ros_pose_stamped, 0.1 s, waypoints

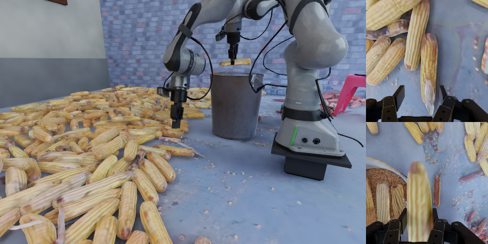R 371 -104 417, 1 -31 -95, 0 -95 31, 43. L 487 416 134, -4 29 -96, 24 -93 -29, 62. Camera 55 1175 429, 44 -85 -30, -89 -46 0
right_pose: {position: {x: 0.3709, y: -0.1044, z: 0.4167}, orientation: {x: 0.987, y: 0.001, z: 0.004, w: 0.159}}
right_gripper: {position: 0.0434}
left_pose: {position: {x: 0.4874, y: 0.4162, z: 0.1338}, orientation: {x: -0.981, y: -0.121, z: 0.000, w: 0.149}}
left_gripper: {position: 0.0616}

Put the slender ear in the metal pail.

right_pose: {position: {x: 0.3488, y: -0.0860, z: 0.4219}, orientation: {x: 0.990, y: 0.005, z: -0.006, w: 0.141}}
right_gripper: {position: 0.0028}
left_pose: {position: {x: 0.4891, y: 0.4071, z: 0.1075}, orientation: {x: -0.982, y: -0.119, z: -0.008, w: 0.144}}
left_gripper: {position: 0.0620}
